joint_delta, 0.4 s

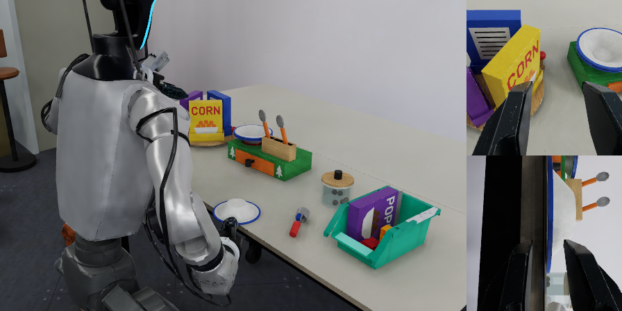R joints 21 -54 31 1 -68 -9 -61, 140 -149 1, 79 61 -1, 1 0 100, 20. L joints -9 50 40 -45 -92 71 28, 278 196 168, 90 -22 -38, -22 -97 4, 33. Camera -430 -789 526, 61 68 -40, 75 -67 0

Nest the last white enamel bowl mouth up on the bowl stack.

R496504502505499499495480 L500500500500500500500499
